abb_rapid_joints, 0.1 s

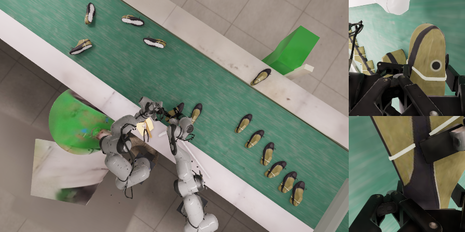R joints 54 68 -14 -60 55 153 29, 610 338 79, 22 54 -81, 31 75 58, 73. L joints 59 44 -37 -115 -34 127 55, 543 349 85, 11 -81 -57, 10 58 -81, 57. Camera 496 260 1511, 5 4 -100, 57 -82 -1
T_ROB_R: MoveAbsJ [54.2,67.9,-14.4,-60.1,55.2,152.8,29.4], vmax, fine, tool0;
T_ROB_R: g_MoveTo 72.8;
T_ROB_L: MoveAbsJ [58.7,44.3,-36.6,-115.4,-34.3,127.1,54.7], vmax, fine, tool0;
T_ROB_L: g_MoveTo 57.1;

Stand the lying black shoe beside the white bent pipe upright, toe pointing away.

T_ROB_R: MoveAbsJ [53.5,68.9,-13.3,-59.5,56.4,154.2,28.5], vmax, fine, tool0;
T_ROB_R: g_MoveTo 32.4;
T_ROB_L: MoveAbsJ [57.8,44.6,-35.8,-114.7,-33.1,127.1,54.5], vmax, fine, tool0;
T_ROB_L: g_MoveTo 16.8;
